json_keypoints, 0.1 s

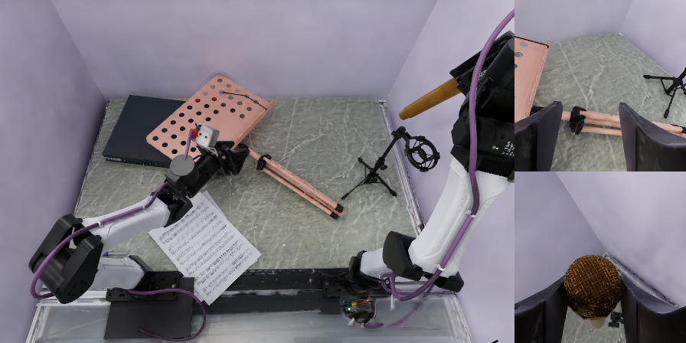R 272 -436 566, 79 -60 -12, -60 -71 -37, 47. L 322 34 252, 78 -63 4, -61 -75 25, 54. Camera -178 7 959, 51 -3 -86, -2 -100 2
{"right": {"points": [177.2, -363.5, 580.2, 292.1, -411.5, 578.6, 252.1, -459.5, 554.1]}, "left": {"points": [228.6, 109.3, 246.8, 299.4, 6.5, 260.8, 344.8, 61.8, 242.3]}}

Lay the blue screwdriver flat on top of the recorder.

{"right": {"points": [158.4, -380.9, 576.6, 252.6, -454.0, 558.8, 236.6, -469.0, 551.0]}, "left": {"points": [213.4, 133.2, 226.4, 301.3, 43.8, 223.4, 332.9, 105.3, 201.1]}}
